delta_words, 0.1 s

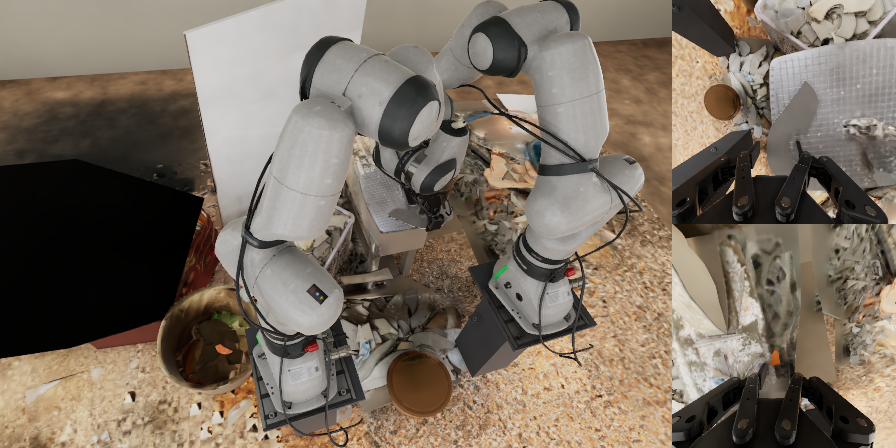R 255 1045 1030, 0 100 -3, 100 0 7, 40. L 272 976 723, 1 100 0, -15 0 99, 61. Camera 990, 1 81 59, 100 -1 0

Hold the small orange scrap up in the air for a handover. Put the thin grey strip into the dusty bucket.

R right 2 down 5 away 6 tipaway 1 open 1 L right 3 down 9 away 3 tipaway 0 close 1
